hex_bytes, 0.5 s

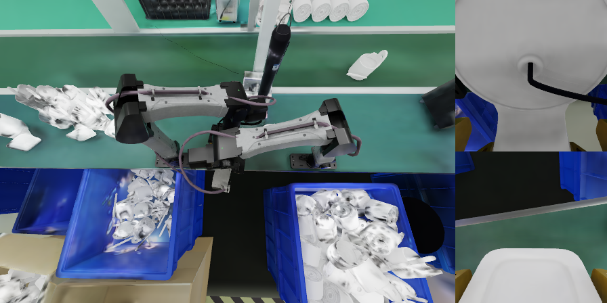R -27 580 118, -5 100 5, -99 -5 16, 88. L -12 565 192, -9 97 -21, 98 5 -17, 94. Camera 692, -3 96 28, 100 3 0

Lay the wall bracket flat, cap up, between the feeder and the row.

8008008008008008004077FB7F98ED800800800000
